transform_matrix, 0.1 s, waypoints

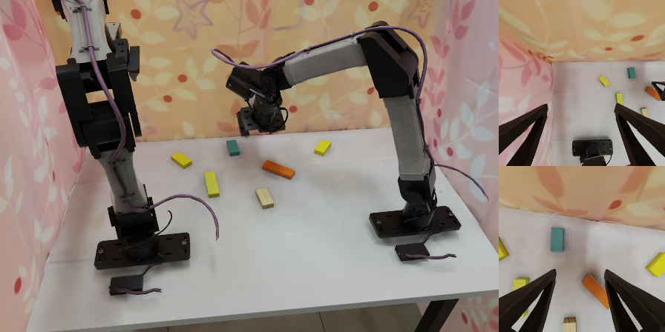R 312 12 100, 47 4 -88, 10 -99 1, 65. L 281 351 305, 46 -1 -89, -3 -100 0, 90. Camera -571 159 731, 76 -11 -64, -14 -99 0
right matrix: 0.876 0.103 0.471 0.312 0.096 -0.995 0.039 0.012 0.472 0.011 -0.881 0.100; gripper: 0.065
left matrix: 0.886 -0.031 0.462 0.281 -0.029 -1.000 -0.011 0.351 0.462 -0.003 -0.887 0.305; gripper: 0.090

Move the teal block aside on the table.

right matrix: 0.865 0.067 0.497 0.324 0.059 -0.998 0.031 0.064 0.498 0.003 -0.867 0.075; gripper: 0.064
